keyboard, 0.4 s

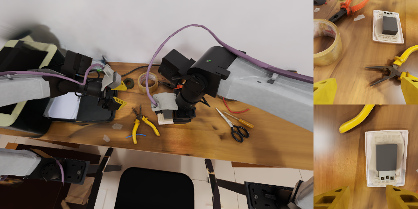R 47 435 173, -21 98 -1, -6 0 100, 39. L -156 451 259, 81 59 4, 14 -13 -98, 72. Camera 552, -5 90 43, 100 5 0

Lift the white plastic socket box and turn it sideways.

R> a11 f23 w23 l8 z24
